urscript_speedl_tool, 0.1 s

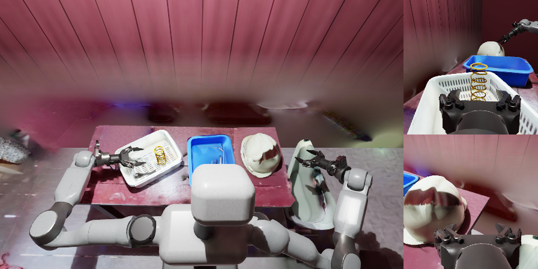R 579 1054 555, -42 58 70, 86 0 51, 89. L -296 1054 536, 92 27 27, 28 -1 -96, 84. Camera 1178, 2 84 54, 100 -2 0

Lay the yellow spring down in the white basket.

speedl(in_tool([0.000, 0.000, 0.000, 0.00, 0.00, 0.00]), a=5) # right
rq_move(0) # right
speedl(in_tool([-0.014, -0.004, 0.101, -0.28, 0.05, 0.11]), a=5) # left
rq_move(16) # left
